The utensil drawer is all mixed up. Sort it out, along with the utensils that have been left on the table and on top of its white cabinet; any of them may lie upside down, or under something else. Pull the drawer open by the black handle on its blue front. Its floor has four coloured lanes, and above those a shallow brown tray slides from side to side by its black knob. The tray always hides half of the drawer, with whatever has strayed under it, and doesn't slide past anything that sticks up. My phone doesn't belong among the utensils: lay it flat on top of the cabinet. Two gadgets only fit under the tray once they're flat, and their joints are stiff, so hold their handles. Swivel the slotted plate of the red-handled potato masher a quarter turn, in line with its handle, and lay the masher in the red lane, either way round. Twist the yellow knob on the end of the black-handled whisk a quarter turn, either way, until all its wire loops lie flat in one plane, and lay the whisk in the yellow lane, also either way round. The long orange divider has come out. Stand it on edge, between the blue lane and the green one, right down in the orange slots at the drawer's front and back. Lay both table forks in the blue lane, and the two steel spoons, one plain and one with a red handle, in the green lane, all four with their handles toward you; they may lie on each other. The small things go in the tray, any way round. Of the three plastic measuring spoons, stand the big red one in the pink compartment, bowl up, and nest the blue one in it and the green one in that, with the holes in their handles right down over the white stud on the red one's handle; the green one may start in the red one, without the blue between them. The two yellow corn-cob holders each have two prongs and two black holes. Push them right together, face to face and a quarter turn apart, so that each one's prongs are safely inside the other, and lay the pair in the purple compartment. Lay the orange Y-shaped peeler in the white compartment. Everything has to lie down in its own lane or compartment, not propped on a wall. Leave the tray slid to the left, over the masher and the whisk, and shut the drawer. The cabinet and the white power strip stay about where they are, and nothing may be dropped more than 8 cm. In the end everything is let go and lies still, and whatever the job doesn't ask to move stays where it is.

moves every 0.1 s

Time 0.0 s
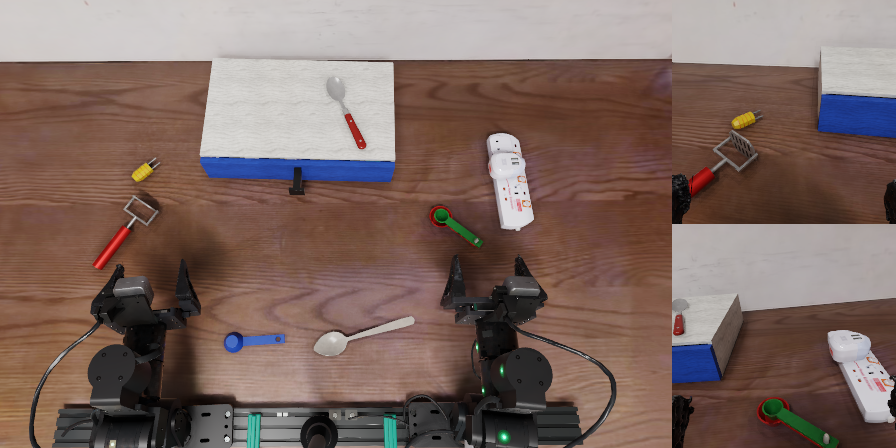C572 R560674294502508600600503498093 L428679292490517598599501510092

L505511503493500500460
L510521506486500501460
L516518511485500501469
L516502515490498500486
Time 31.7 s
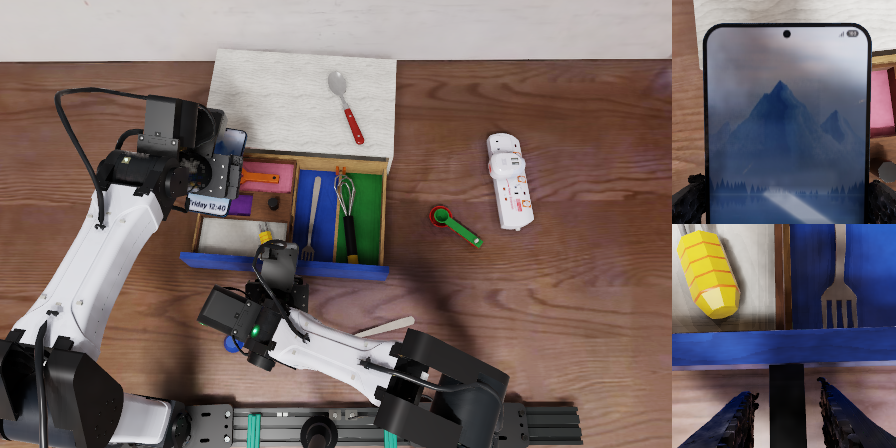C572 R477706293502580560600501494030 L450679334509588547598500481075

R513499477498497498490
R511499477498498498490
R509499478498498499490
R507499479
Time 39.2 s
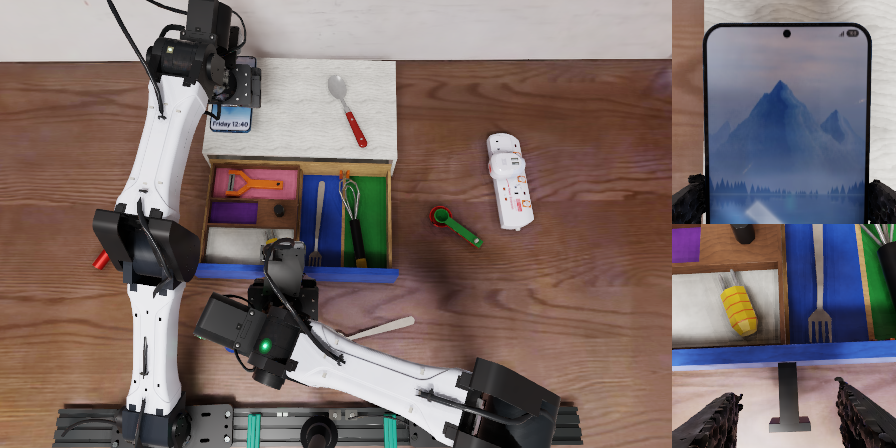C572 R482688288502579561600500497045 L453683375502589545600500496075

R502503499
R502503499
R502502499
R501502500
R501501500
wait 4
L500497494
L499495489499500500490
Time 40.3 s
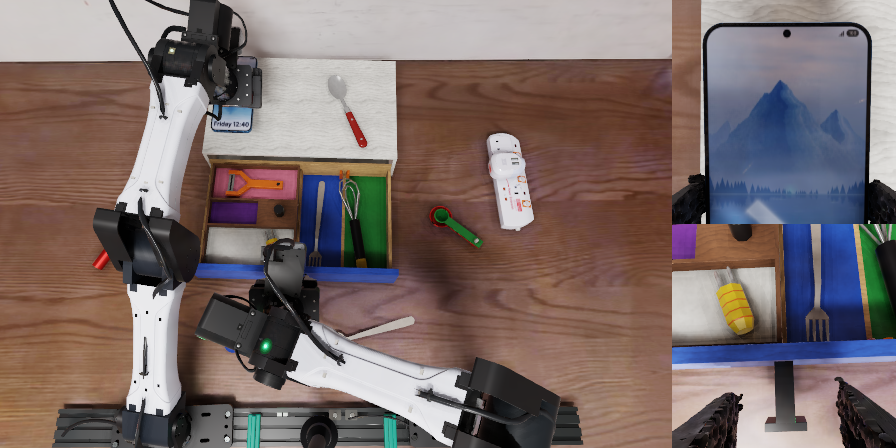C572 R482688288502579561600499497045 L454685375501590544600500496075

L499506489
L500505496
L501500502504500499490
L501499501503500499490
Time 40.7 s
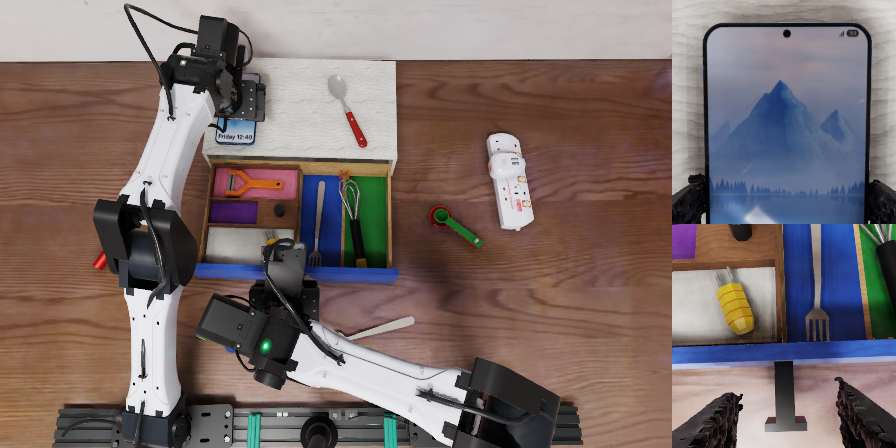C572 R482688288502579561600499497045 L454694375501591542600501496075

L501492502504500499490
L500492500503500499490
L500488499
L500486498
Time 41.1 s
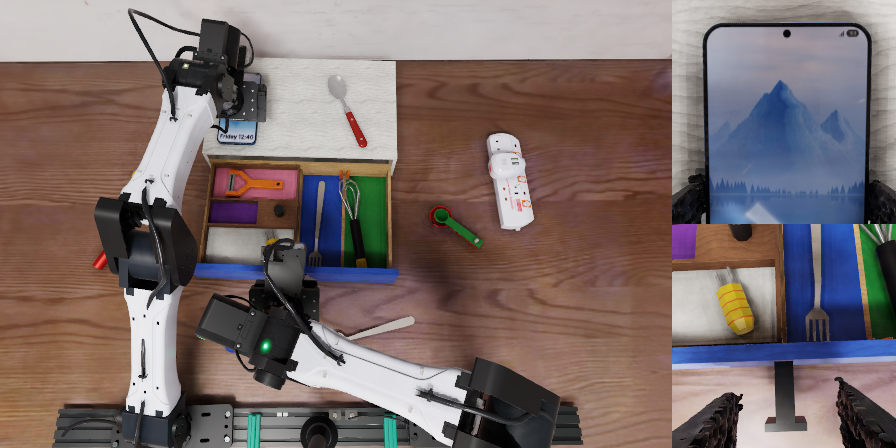C572 R482688288502579561600499497045 L454695376501590543600501496075

L500486498
L500486498
L500486498
L500486498
L500486498
L500487499
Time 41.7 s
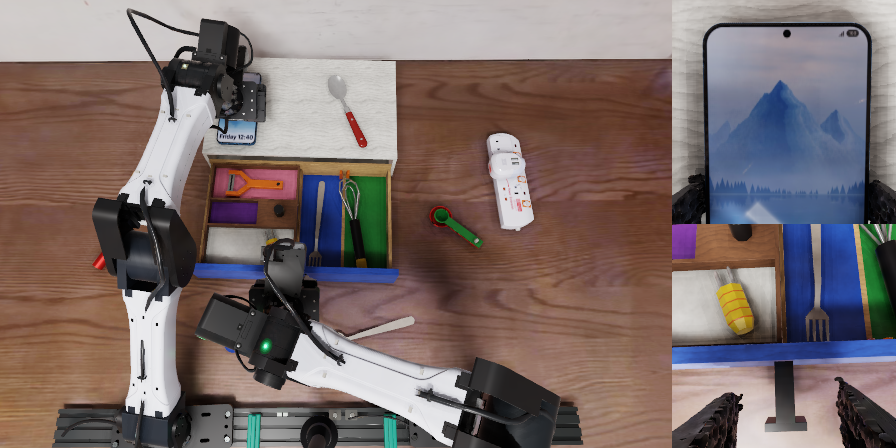C572 R482688288502579561600499497045 L454695375501590544600501496075

L500489500
L500494500
hold
hold
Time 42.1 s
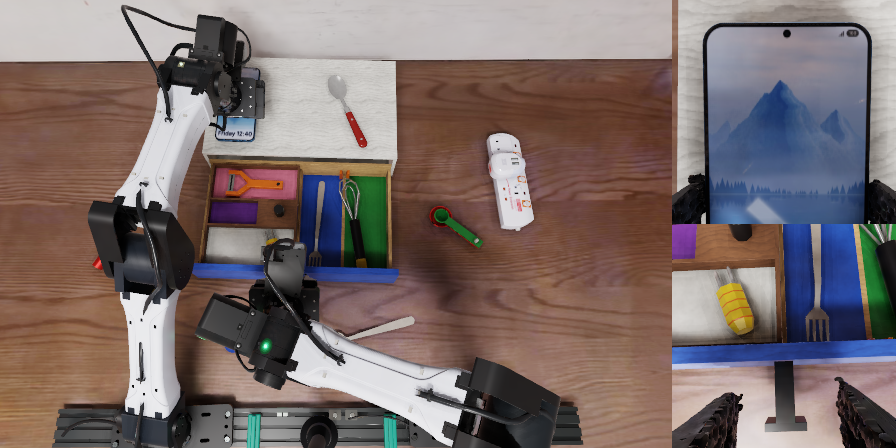C572 R482688288502579561600499497045 L454691375502589546600500496075

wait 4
L500504501
L500508503499499500490
L500510502498499500490
L500512501497500500490
L500512500496500500490
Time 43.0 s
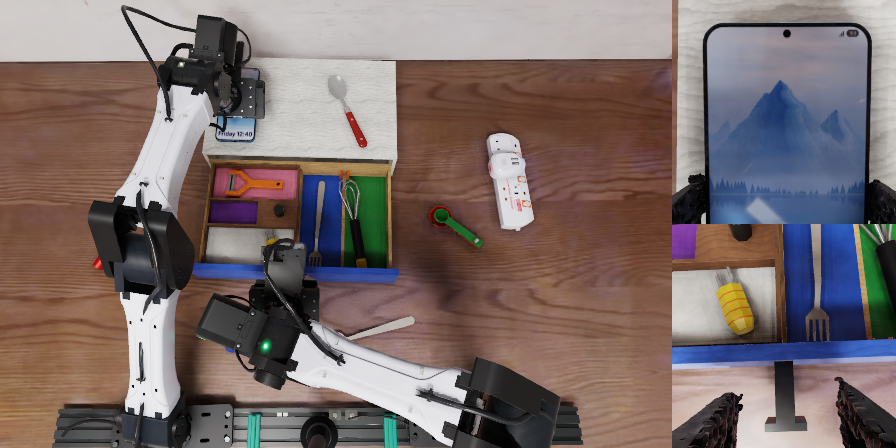C572 R482688288502579561600499497045 L454691375502589545600500496075

L500512501496500500490
L500512503
L500517503
L500520502496500500490
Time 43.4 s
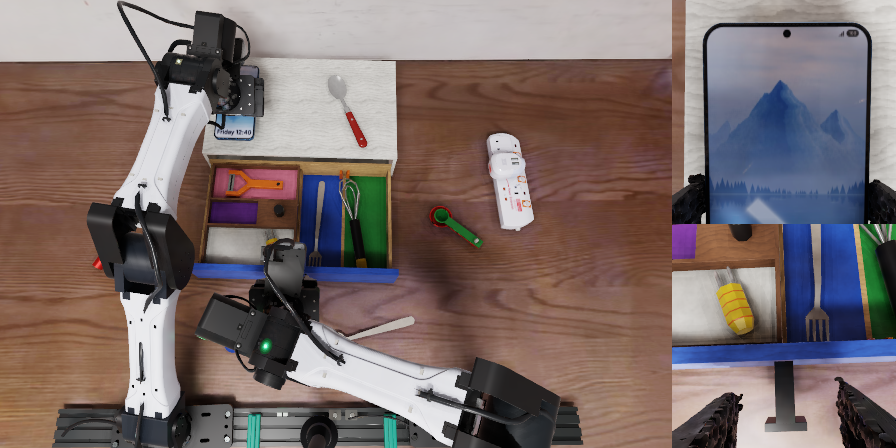C572 R482688288502579561600499497045 L454689375502589545600500496075

L500520502496500500490
L500520502496500500490
L500518501497500500490
L500510501
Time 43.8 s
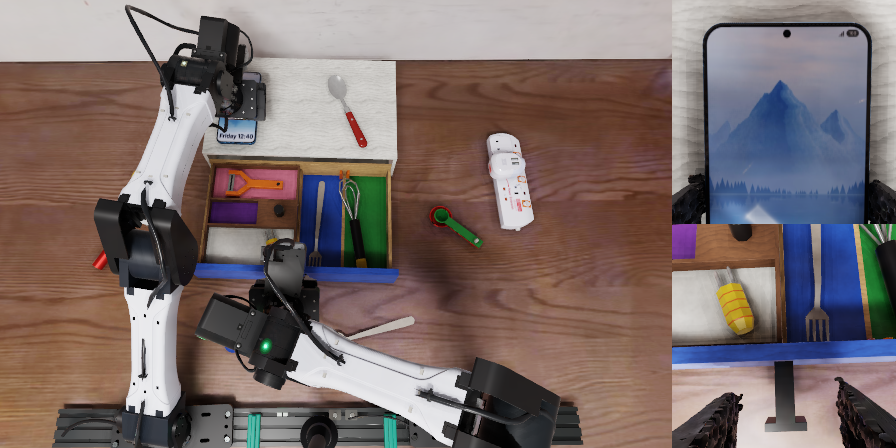C572 R482688288502579561600499497045 L454694375502591542600500496075

L499502501
hold
hold
R500500500500500500492 L500499501500500500519
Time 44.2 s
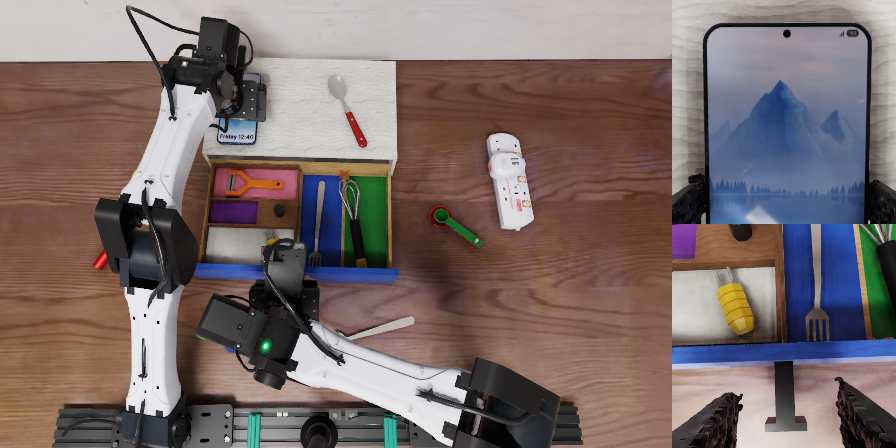C572 R482688288502579561600499497044 L454694375502591542600500496076

R500500500500500500492 L500500501500500500519
L500500500500500500516
L499504498
L499505497
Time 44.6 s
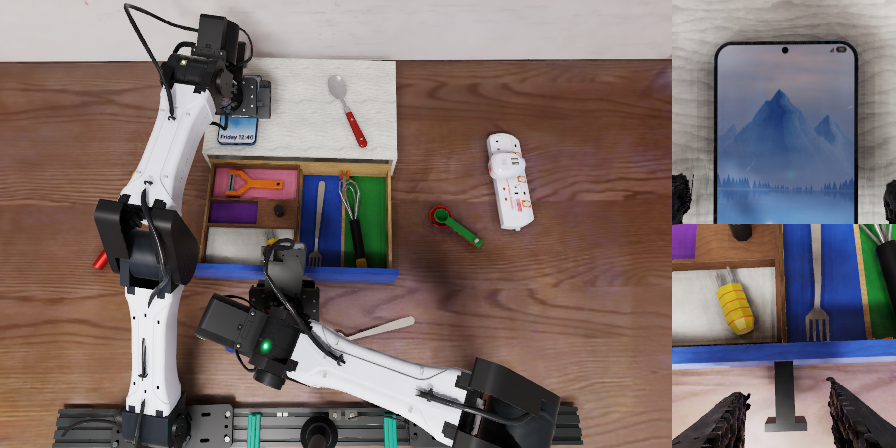C572 R482688288502579561600499497038 L454693376502590544600500496092

L500505497
L500492500502500500500
L500478503505500499500
L500470499505500499500
L499461495505500499500
R497499502498499501500 L494451488506502500500
R494498504497498501500 L489440485508504499500
R485495511490494502500 L476453488509511500500
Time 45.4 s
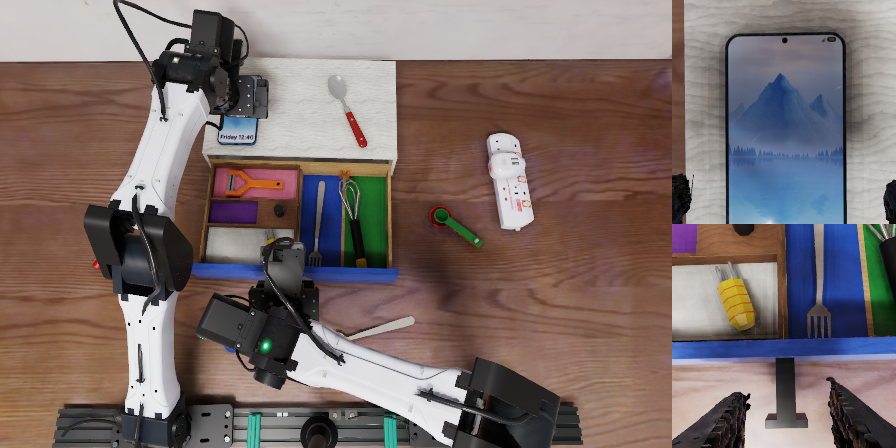C572 R482688288501581559600499499038 L454686373504589545600499494092

R476492521485491503500 L462475494508516502500
R470495531478485501500 L443504489501522506500
R469506532472479498500 L434521480494527509500
R472518528467476495500 L432521474492532511500
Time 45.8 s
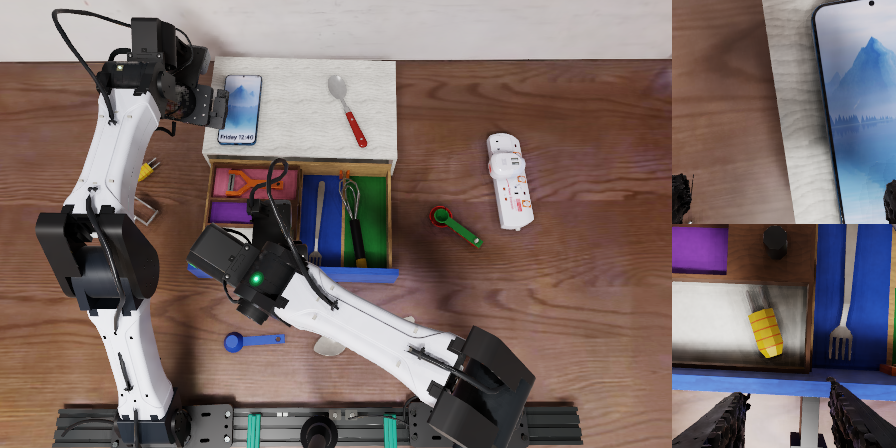C572 R477685299498592540600499508038 L434689369508590542598502479092

R474523524466475496500 L433517472492535511500
R480523514470478497500 L436520469490537511500
R486521507473481498500 L437527468489537510500
R490515500480486499500 L447526471489534508500
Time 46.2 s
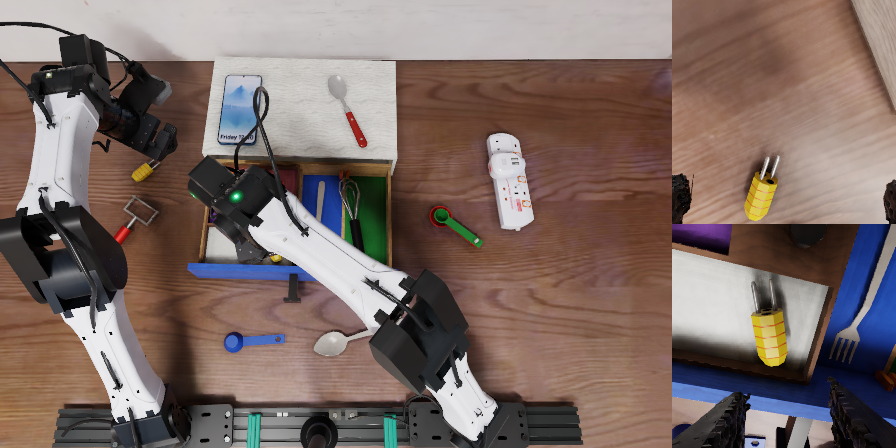C572 R475690304502600509596496526038 L411696357510596525587503451092

R491510499486490501500 L456521472489531506500
R493508498492494502500 L473510480493524504500
R493507500495496502500 L483503489497519502500
R495508501496498501500 L492499495499512502500
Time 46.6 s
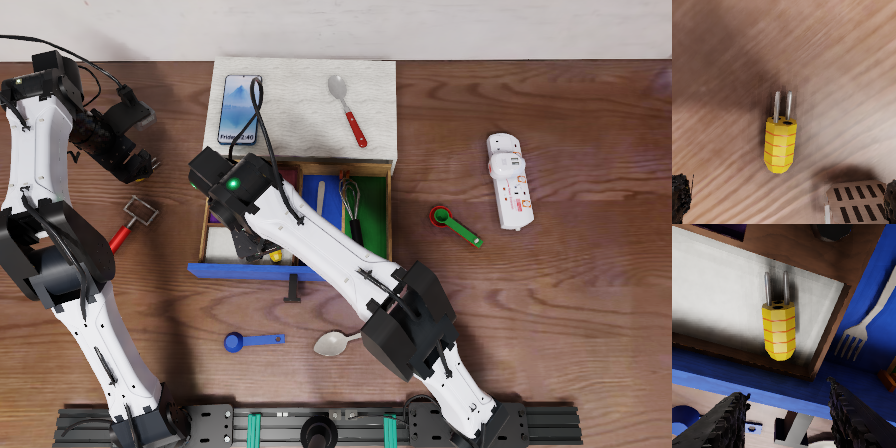C572 R474690304501600503595498532038 L403700349512598512575499434092

R496508501497499500500 L494500499500508502500
R496509502 L496500500500505501500
R496509502 L496501500500503501500
R497508501 L496501500
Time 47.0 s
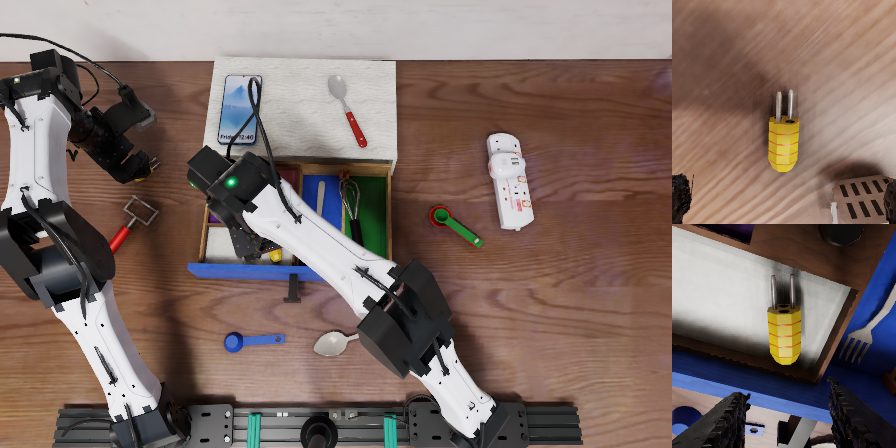C572 R473691304501600502594499533038 L402700350512598513573500431092

R499505501 L496501498
L496501498
L496501499
L497501500
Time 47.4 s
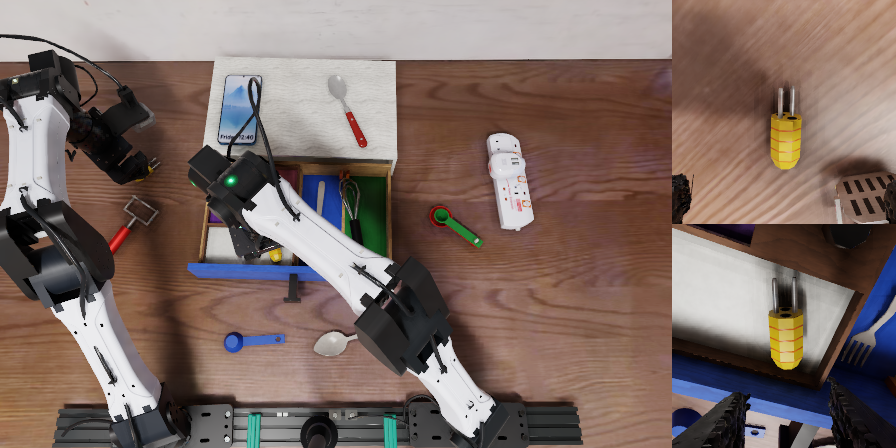C572 R473692304501600501594499533038 L401700349512599512572500430092

hold
hold
hold
hold
L502504496498500499460
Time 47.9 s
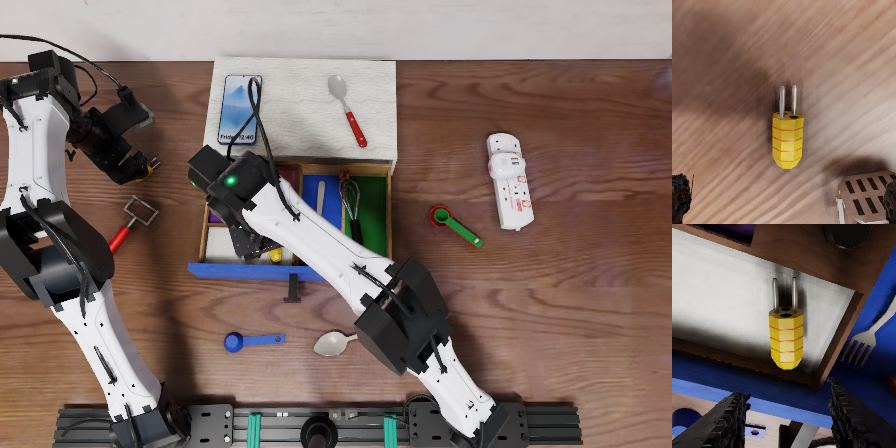C572 R473692304501600501594499533038 L401700349512599512571500430082

L503509492497500499460
L503520491496500499473
L503530489495500498491
L501532494498500499495
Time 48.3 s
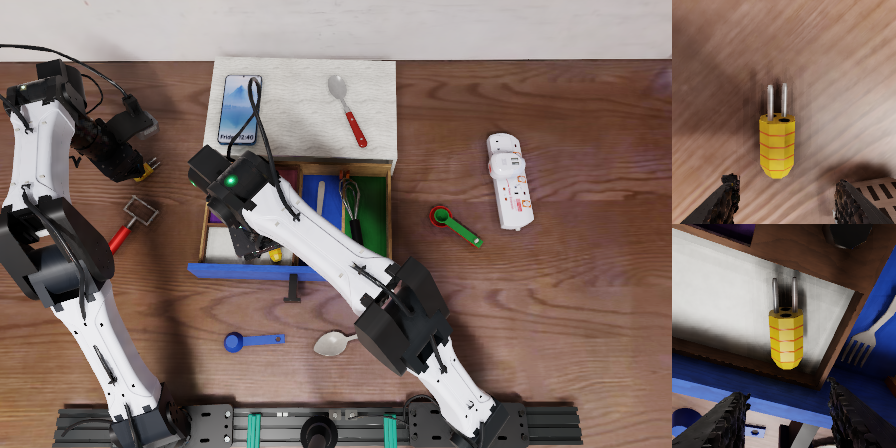C572 R473692304501600501594499533038 L402705348512599510571498430045

L501533498500500500500
L501529498
L501523498500500500500
L501517498
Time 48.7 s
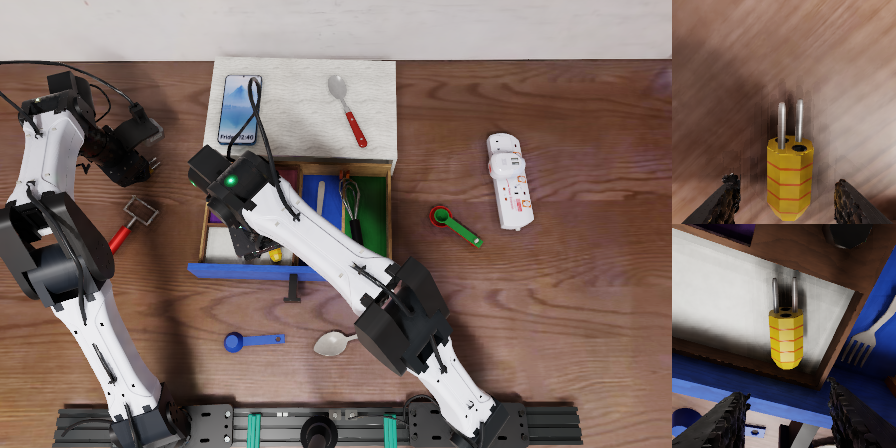C572 R473692304501600501594499533038 L401713350511599513571501430044

L501514497
L502510496
L502509497
L501507497
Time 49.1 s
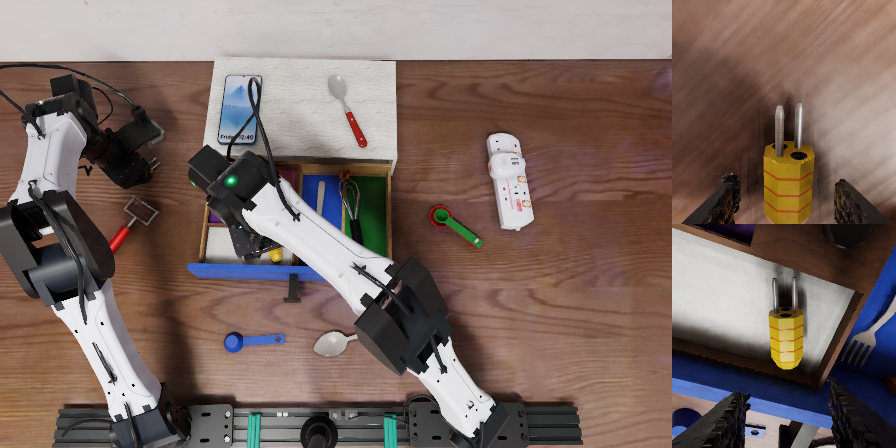C572 R473692304501600501594499533038 L401715349511599512571500430044

L501506497
L501506497
L501506497
L502506496
L502505497
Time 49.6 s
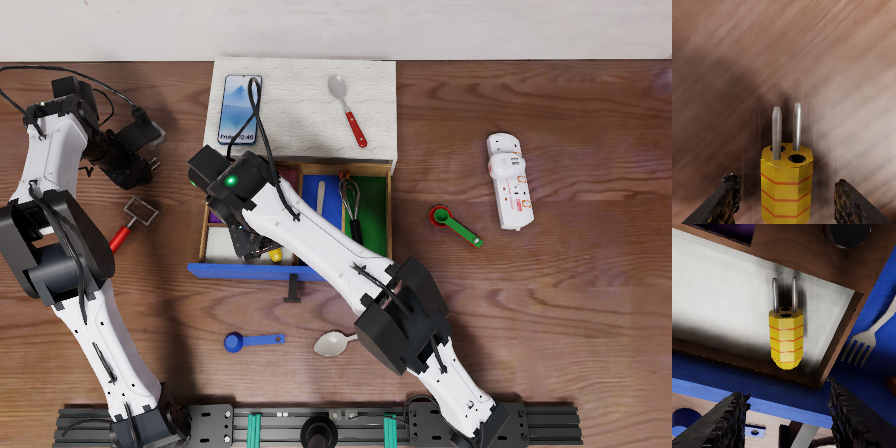C572 R473692304501600501594499533038 L401716349512599512571500430044

L501503498
hold
hold
hold
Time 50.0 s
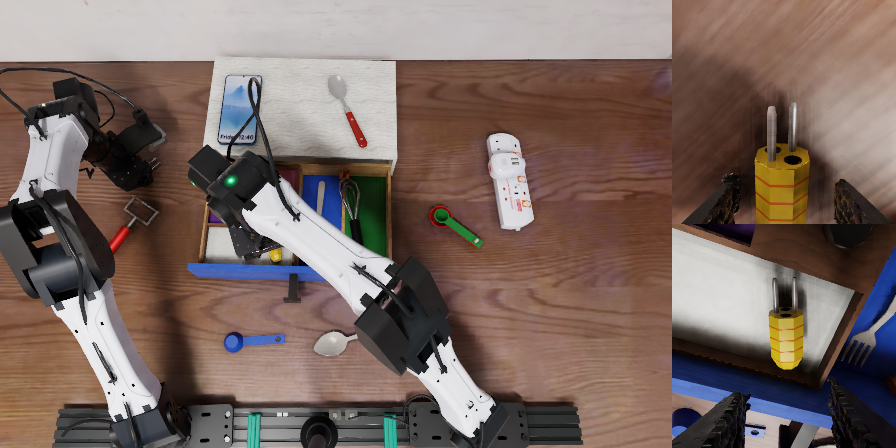C572 R473692304501600501594499533038 L401716349512599511571499430044

hold
R504512497498501498506 L500500500501500500460
R508523494496501497506 L500500500501500500460
R509533494496501496500 L500496500501500500479
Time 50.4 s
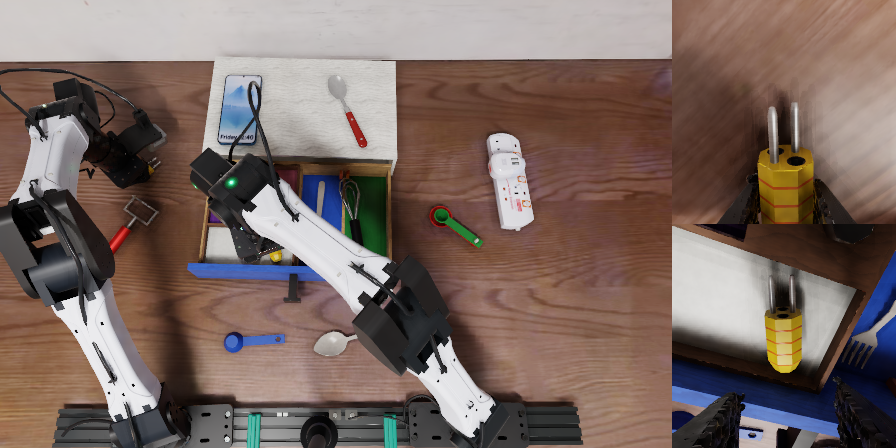C572 R473694304502600500594498533043 L401717349512599512571500430022

R506537497497501498500 L501495501501500500479
R502531501499501500500 L499490503503500500479
R501527501500501500500 L498485506504500501490
R501520500 L498477508505500501490
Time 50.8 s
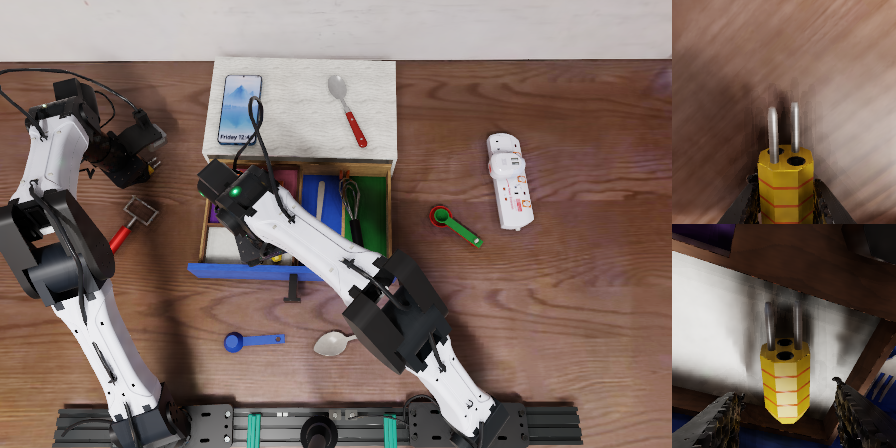C572 R473703305501600500595499533043 L401717349512599512571500430022

R502514499499501500500 L496469511506500501490
R503510498 L497460509505500501490
R503508497 L498454507504500501490
R504507497 L499460503503500500490
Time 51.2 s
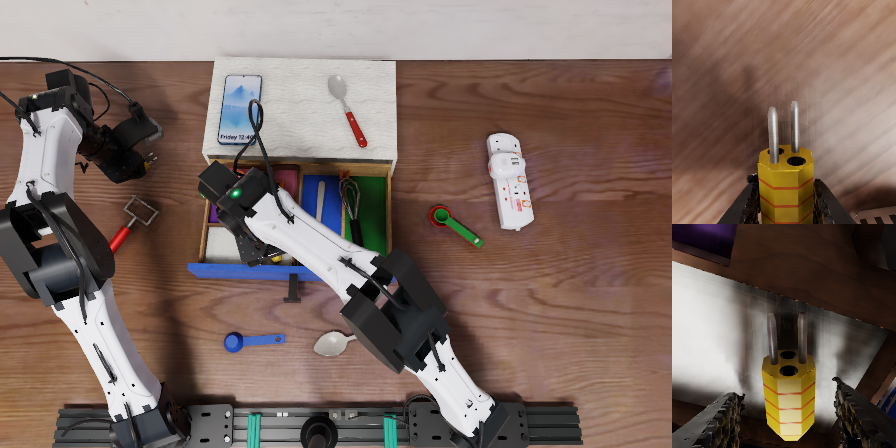C572 R472705305501600501595499533043 L401710348512599510571498430022

R504506497 L500466501503500500490
R504506497 L499473503503500501490
R504507497 L498476506505500501490
R503504498 L497477509506500501490
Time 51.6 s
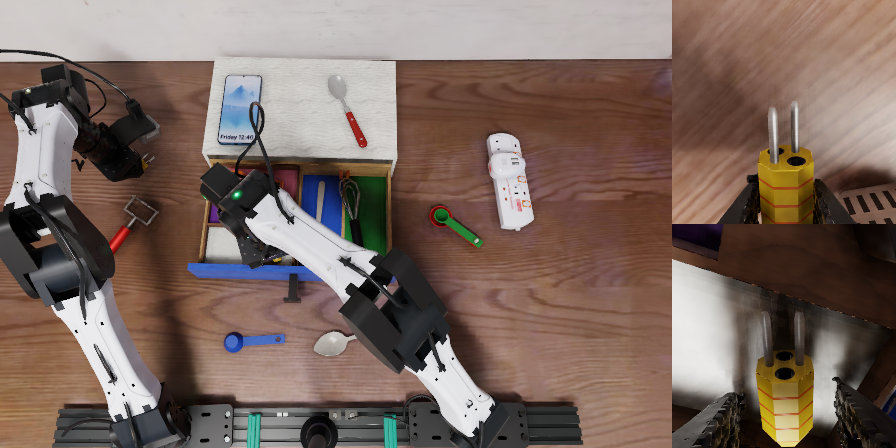C572 R473707305501600500595499532043 L402708347513599508571496430022

R501501499 L498480506505500501490
L498480507505500501490
L498481506505500501490
L498482506505500501490
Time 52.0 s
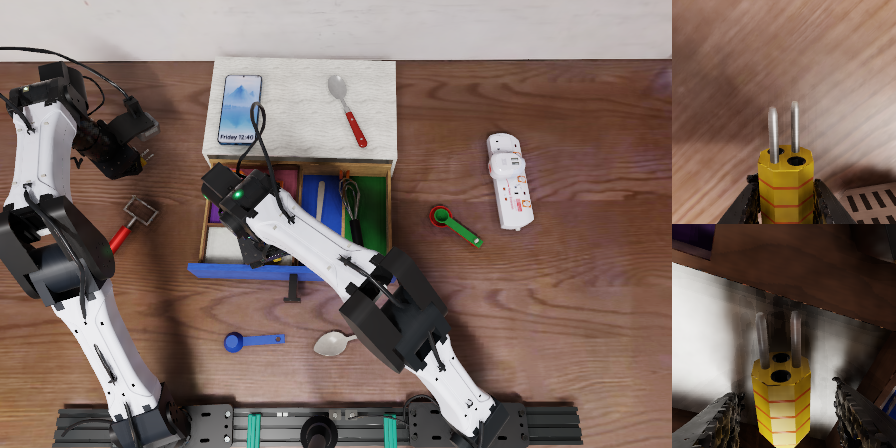C572 R473707305501600500595499532043 L401707348512599509572498430022

L499485503504500501490
L499486503503500501490
L500488502
L500493502
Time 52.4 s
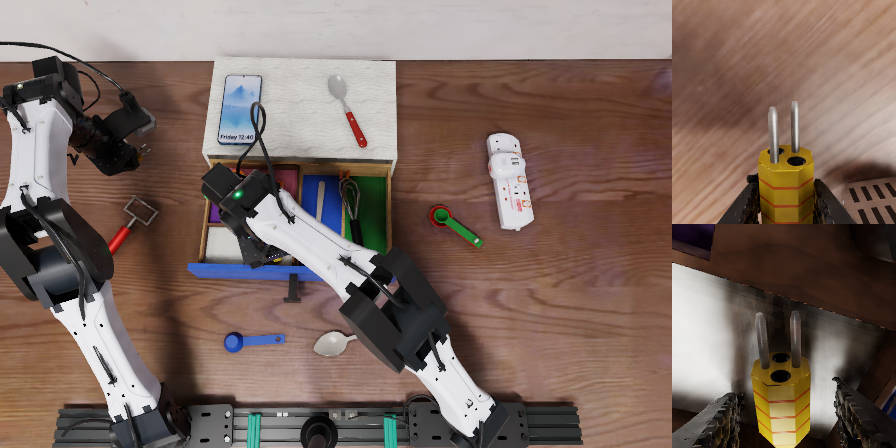C572 R473707305501600500595499532043 L401703349511599512572500430022

hold
hold
hold
R500500499500499500460
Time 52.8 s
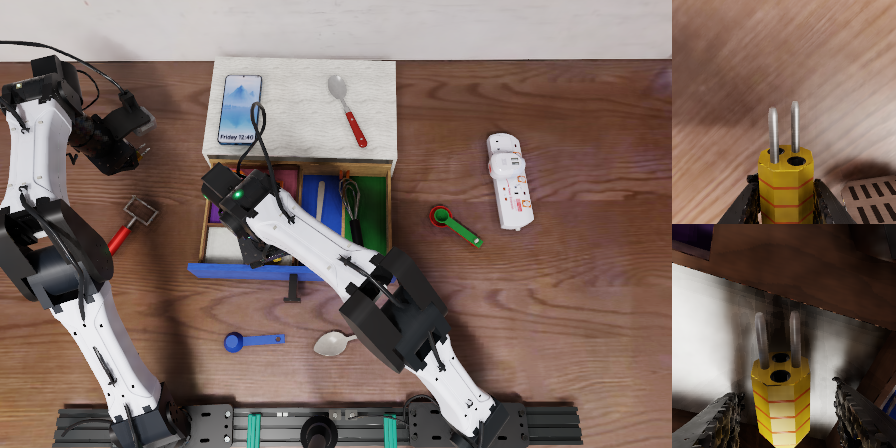C572 R473707305501600499595499532033 L401703349511599512572501430022

R500499499500499500460
R499497501501499501479
R499495502502499501479
R495488505503499503479 L500498501501500500490
R492480508505499505490 L500494501
R492464509506499505490 L503488501503500500490
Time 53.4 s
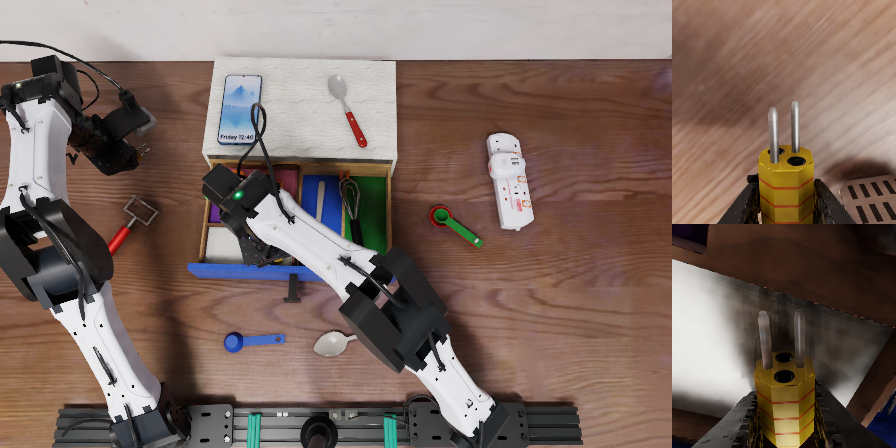C572 R473707304501600499595499532022 L401703349511599512572500430022

R493448509508498506490 L505481503505499500490
R503439507511492502490 L517477499504499496490
R515437503513487498490 L529479495502498492490
R523440507520475495490 L547481483496497486490
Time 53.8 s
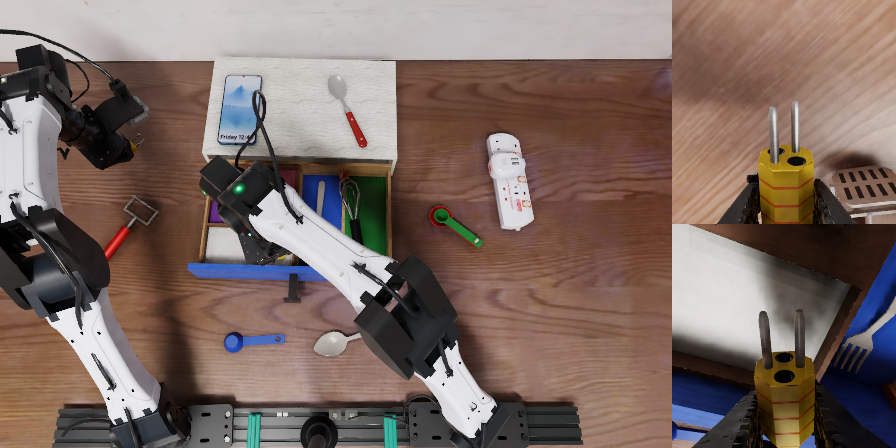C572 R477696303503600502593496537022 L403693349513598518573503431022

R528446514527466493490 L564483473491497481490
R531457518532457491490 L576480467488496478490
R530465520535452489490 L579476464487495477490
R528471522537449487490 L578474462486494476490
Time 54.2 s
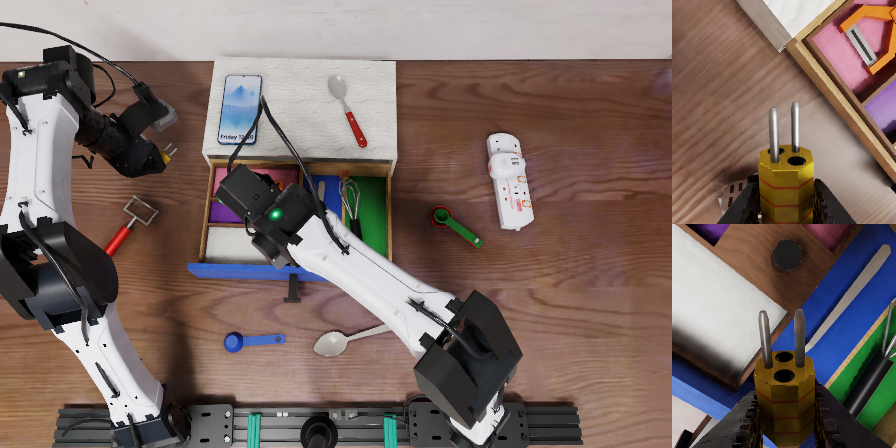C572 R484686309496594534573479565022 L424684338532595506572480433022

R527474522537448486490 L577474462486493475490
R524475525537448486490 L577474461485493475490
R521476527537449486490 L578473460484493475490
R518481529538449487490 L578471458483493475490
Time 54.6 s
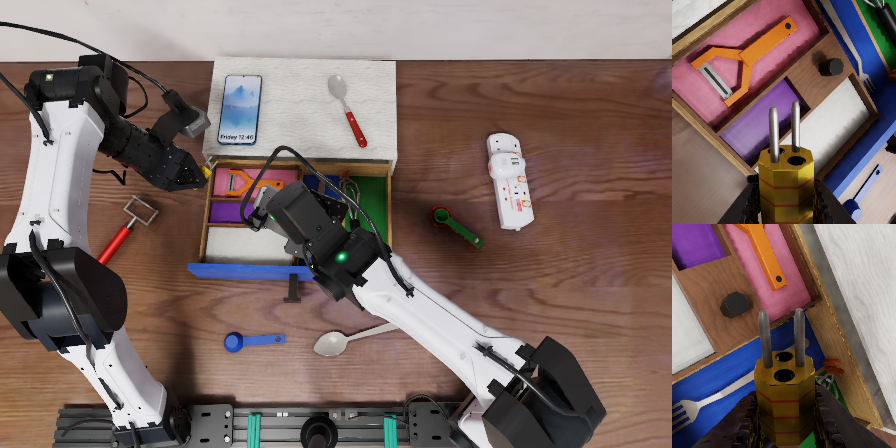C572 R488681317478576562541450576022 L444675327550587498568459439022

R511488526536447488490 L578470457481493475490
R506483522538446489490 L575469457480493475490
R502474519541445491490 L572470458479492476490
R499461513544446493490 L562479466480493479490
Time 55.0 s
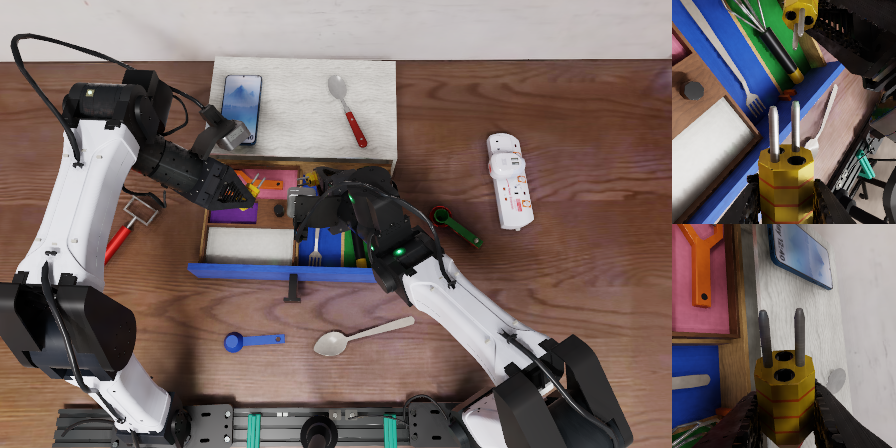C572 R494673332445544571502416553022 L470663312570571487558434451022

R497458508545447494490 L553487473481493482490
R493463495541455493490 L538497486484494487490
R490465486536462493490 L526503491486496491490
R485472480527472496490 L516504495490497494490
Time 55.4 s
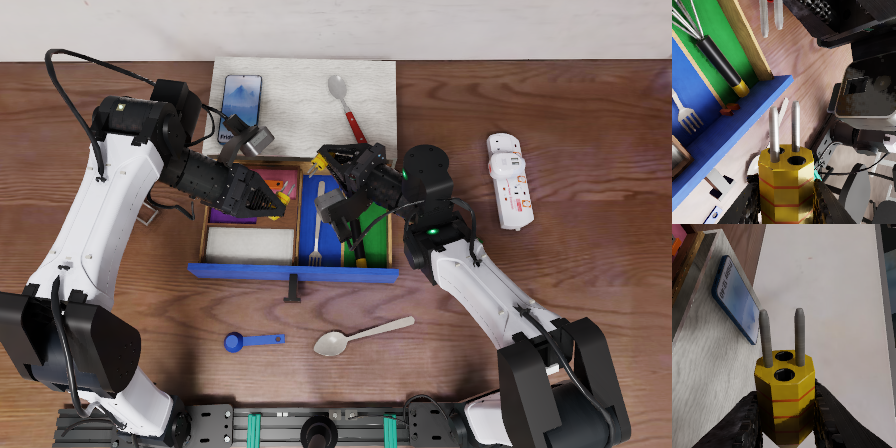C572 R495662334420520557485402514022 L480660308578561485551424460022

R484483480518481497490 L510505496492498496490
R488493486510489498490 L508506495494499497490
R492500490505494498490 L507506495495500498490
R495501494503497499490 L506506495495500498490
